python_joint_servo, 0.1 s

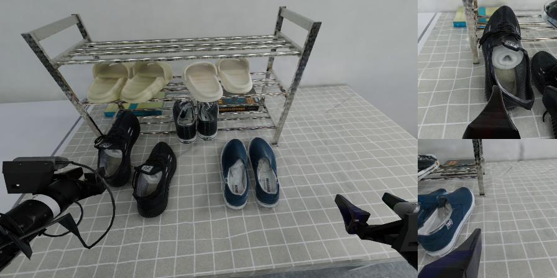R joints 1 1 0 -3 26 5, 169 -295 139, 93 -1 -36, -1 -100 -1, 100. L joints 32 61 -13 70 -33 -49, 276 344 140, 89 -1 -46, -2 -100 -3, 50. Camera 15 43 504, 70 -1 -71, -4 -100 -2
right.servo_j([0.023, 0.009, -0.001, -0.046, 0.456, 0.081])
right.gripper.move(0.100)
left.servo_j([0.556, 1.072, -0.220, 1.216, -0.577, -0.847])
left.gripper.move(0.050)

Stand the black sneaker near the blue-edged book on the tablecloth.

left.servo_j([0.558, 1.073, -0.204, 1.224, -0.591, -0.855])
left.gripper.move(0.091)
